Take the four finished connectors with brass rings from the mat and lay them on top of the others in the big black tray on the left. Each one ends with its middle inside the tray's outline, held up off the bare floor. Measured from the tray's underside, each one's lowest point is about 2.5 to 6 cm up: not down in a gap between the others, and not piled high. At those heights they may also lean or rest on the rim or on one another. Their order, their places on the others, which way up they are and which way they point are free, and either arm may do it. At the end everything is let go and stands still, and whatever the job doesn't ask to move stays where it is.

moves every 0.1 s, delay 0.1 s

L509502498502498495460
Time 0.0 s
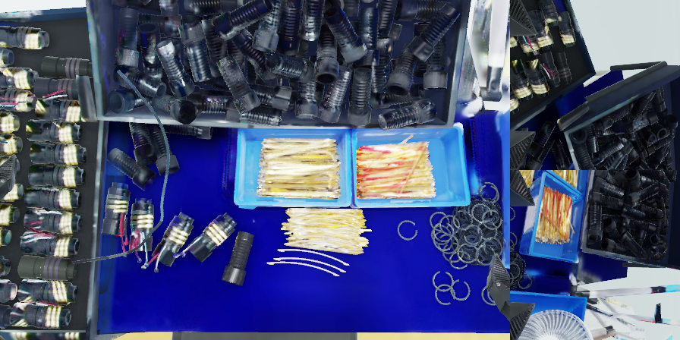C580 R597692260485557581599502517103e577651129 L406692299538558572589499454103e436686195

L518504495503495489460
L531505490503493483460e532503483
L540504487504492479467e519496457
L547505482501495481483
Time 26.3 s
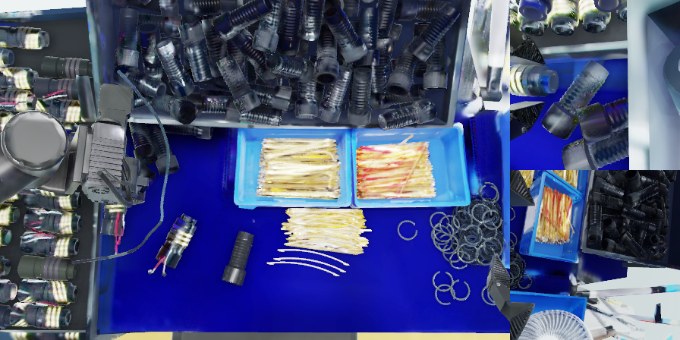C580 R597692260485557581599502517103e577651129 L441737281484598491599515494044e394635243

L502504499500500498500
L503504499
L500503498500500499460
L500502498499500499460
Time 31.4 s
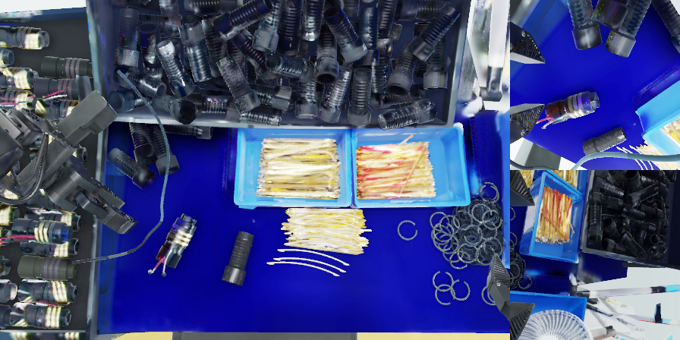C580 R597692260485557581599502517103e577651129 L451724271548582469559444442050e387631234

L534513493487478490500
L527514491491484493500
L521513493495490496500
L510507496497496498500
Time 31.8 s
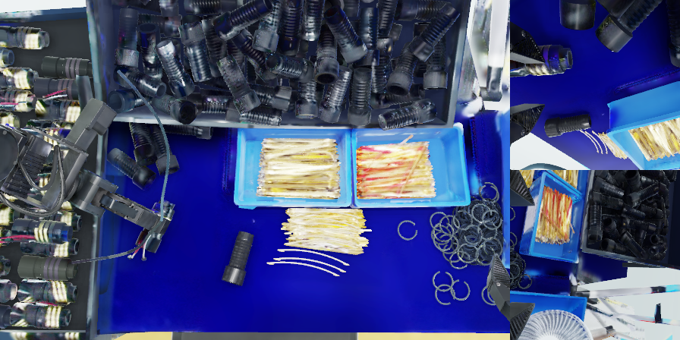C580 R597692260485557581599502517103e577651129 L463728269564572473563431466050e388637233

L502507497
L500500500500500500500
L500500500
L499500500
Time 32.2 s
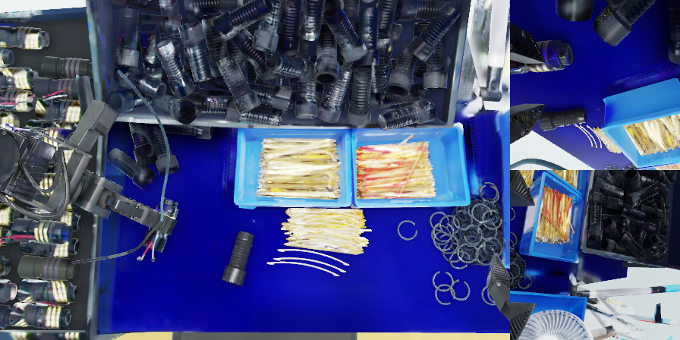C580 R597692260485557581599502517103e577651129 L464727268565571473563430466050e388638233

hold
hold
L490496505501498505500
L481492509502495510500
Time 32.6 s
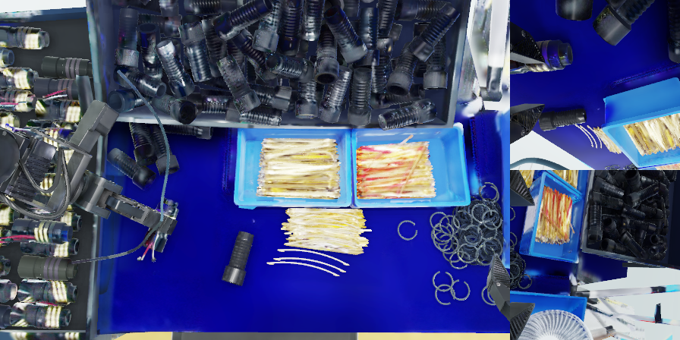C580 R597692260485557581599502517103e577651129 L463728268562573473565432467050e388637232

L477492514505493516500
L477497516506492520500
L487498509503495511500
L497497504
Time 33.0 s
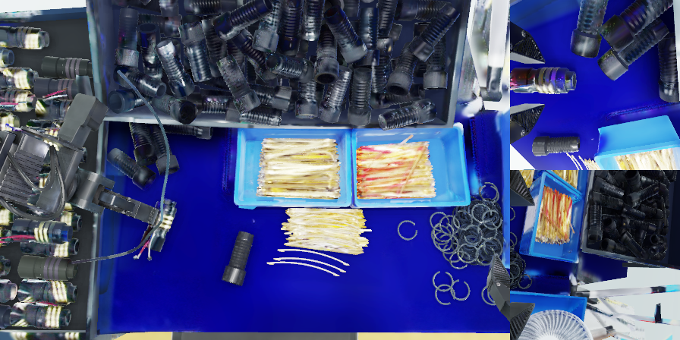C580 R597692260485557581599502517103e577651129 L455727273548586483580449469050e386634231

L500498502
L500498502
L500498502
L500498502
L500499502
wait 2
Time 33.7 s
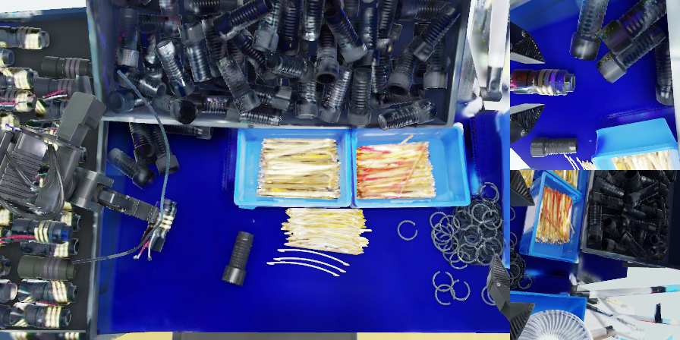C580 R597692260485557581599502517103e577651129 L455726273548586484581450470050e386634231

hold
L503508500
L507516499
L512522495
L513524492
L511519492
